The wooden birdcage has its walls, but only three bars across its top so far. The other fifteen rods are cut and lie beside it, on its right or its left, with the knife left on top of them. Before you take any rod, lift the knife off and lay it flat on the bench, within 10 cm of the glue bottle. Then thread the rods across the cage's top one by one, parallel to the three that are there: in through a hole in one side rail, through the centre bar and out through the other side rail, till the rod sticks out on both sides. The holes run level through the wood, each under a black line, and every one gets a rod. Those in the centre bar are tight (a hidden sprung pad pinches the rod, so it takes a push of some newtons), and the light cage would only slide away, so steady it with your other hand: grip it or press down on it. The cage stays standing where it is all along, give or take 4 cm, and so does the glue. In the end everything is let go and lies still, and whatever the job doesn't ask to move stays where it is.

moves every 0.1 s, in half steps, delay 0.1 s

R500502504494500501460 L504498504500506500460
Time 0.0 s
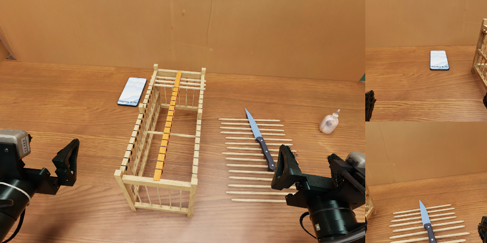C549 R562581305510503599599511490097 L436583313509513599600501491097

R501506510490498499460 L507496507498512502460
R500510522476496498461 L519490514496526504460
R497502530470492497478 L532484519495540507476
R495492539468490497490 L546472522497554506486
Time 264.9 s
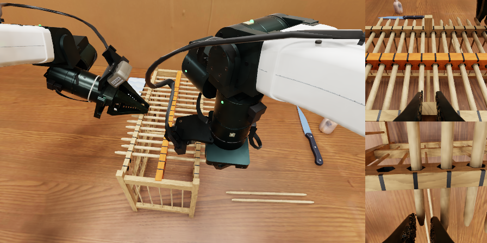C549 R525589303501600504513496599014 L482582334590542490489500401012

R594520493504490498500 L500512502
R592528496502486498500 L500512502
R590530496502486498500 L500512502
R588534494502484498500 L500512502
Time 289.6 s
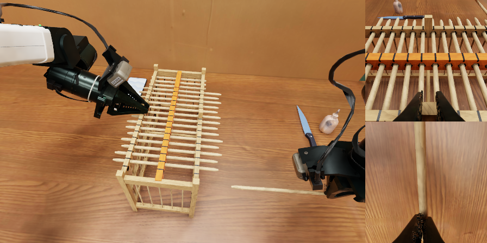C549 R569590290499600497506503600005 L482582334590542490489500401012

R452468506516508499496 L500512502
R459476508514508499496 L500512502
R472482505512508499496 L500512502
R476484502510510499496 L500512502
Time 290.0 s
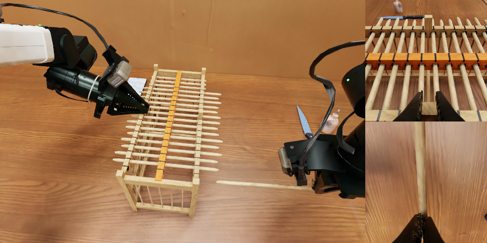C549 R563589290500600500508500600005 L482582334590542490489500401012

R478486502510508499496 L500512502
R476486502510508499496 L500512502
R482488500510506499496 L500512502
R484488499508508499496 L500512502
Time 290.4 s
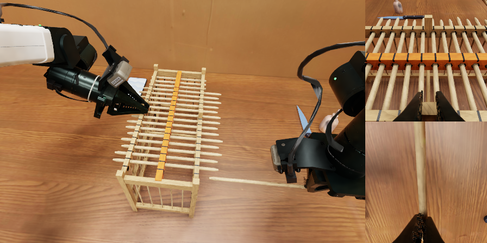C549 R560588291500600501510499599004 L482582334590542490489500401012

R484490497508506499496 L500512502
R482490498508506499496 L500512502
R486490497508506499496 L500512502
R492492497508506499496 L500512502
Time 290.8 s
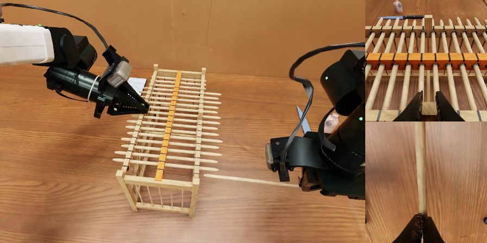C549 R558588291500600502512498599005 L482582334590542490489500401012

R496492498508504499496 L500512502
R498492498506502499496 L500512502
R498492496506500499496 L500512502
R498492496506500499496 L500512502
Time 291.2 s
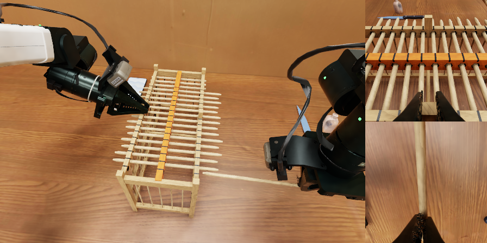C549 R558587291500600503514497599005 L482582334590542490489500401012

R498494498 L500512502
L500512502
L500512502
L500512502
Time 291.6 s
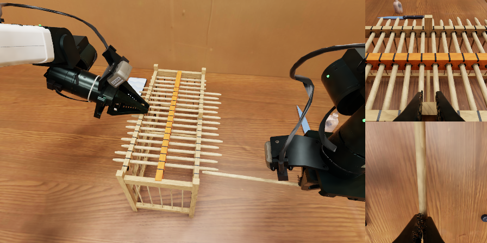C549 R557587291500600505514495599005 L482582334590542490489500401012

L500512502
L500512502
L500512502
R496500500 L500512502
R494500499500496500496 L500512502
R488500499500492500496 L500512502
R484500499500490500496 L500512502
R480500500500494500496 L500512502
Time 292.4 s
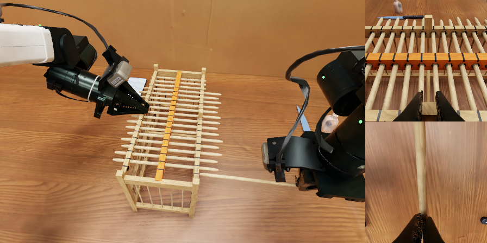C549 R556587291500600505510495599005 L482582334590542490489500401012

R478500500500500500496 L500512502
R470502501 L500512502
R462504501 L500512502
R456506504 L500512502
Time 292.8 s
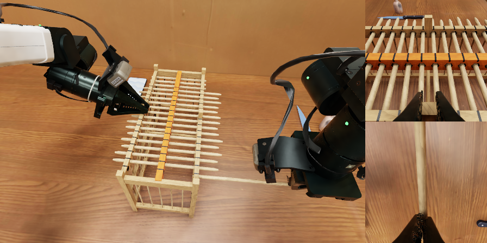C549 R551587291501600506509494599005 L482582334590542490489500401012

R452508504 L500512502
R452508504 L500512502
R456508504494504501496 L500512502
R470504503 L500512502
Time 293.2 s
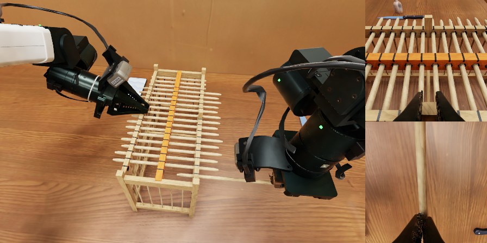C549 R544587292501600507510493599005 L482582334590542490489500401012

R472502505 L500512502
R474500506 L500512502
R474500506 L500512502
R482500506 L500512502
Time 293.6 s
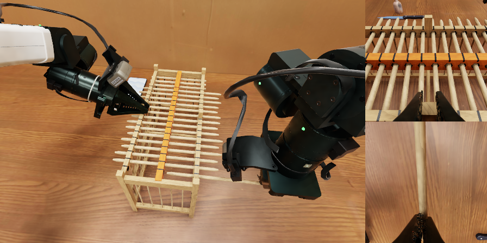C549 R540588292501600506511494599005 L482582334590542490489500401012

R485500507 L500512502
R483500508 L500512502
R481498508 L500512502
R479500508 L500512502
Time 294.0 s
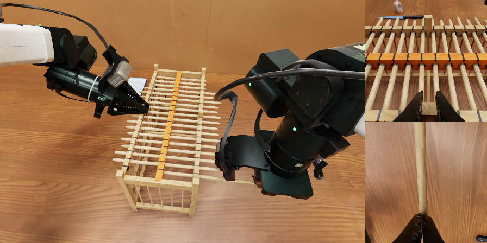C549 R538588292501600506511494599005 L482582334590542490489500401012

R485500507 L500512502
R489500507 L500512502
R491500507 L500512502
R491500507 L500512502
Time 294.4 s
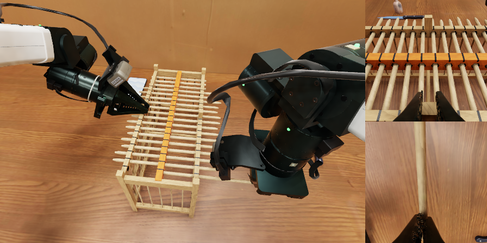C549 R537588292502600506511494599005 L482582334590542490489500401012

R491500507 L500512502
R491500507 L500512502
R494500505 L500512502
R496500502 L500512502
R496500502 L500512502
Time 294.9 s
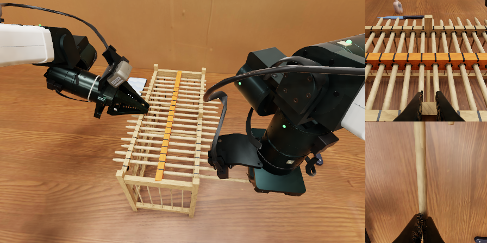C549 R536588293502600505510495599005 L482582334590542490489500401012

R496500502 L500512502
R496500502 L500512502
R496500502 L500512502
L500512502
L500512502
R490500501 L500512502
R480502502500498504496 L500512502
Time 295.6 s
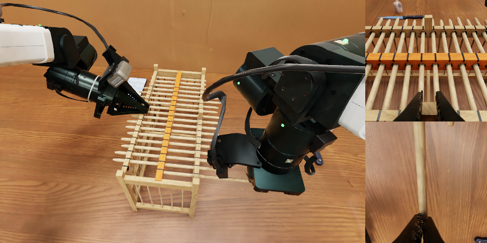C549 R536588293502600505510495599005 L482582334590542490489500401012

R466502501 L500512502
R458502502 L500512502
R450500503 L500512502
R450500501 L500512502
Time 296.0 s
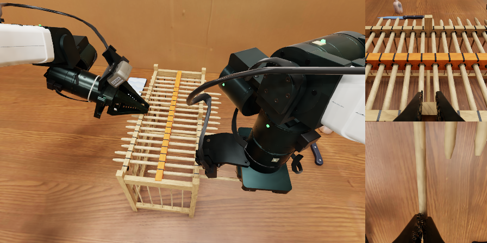C549 R530588294503600505508495599005 L482582334590542490489500401012

R446500501 L500512502
R444500503499502506496 L500512502
R440500503499502508496 L500512502
R438500504499502508496 L500512502
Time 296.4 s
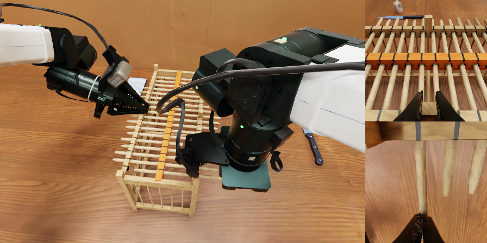C549 R524588294505600505509494599005 L482582334590542490489500401012

R434500504499502510496 L500512502
R434500506499502510496 L500512502
R436500506499500512496 L500512502
R444502505499500512496 L500512502
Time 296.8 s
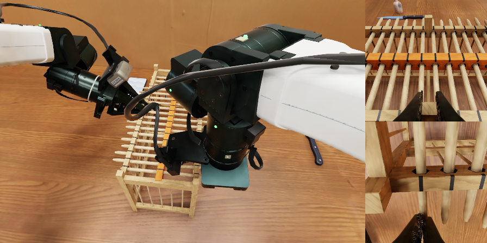C549 R516588295506600506509494599005 L482582334590542490489500401012

R458502504499500512496 L500512502
R468502503499500512496 L500512502
R492500501499498510514 L500512502
R512500499497498508510 L500512502
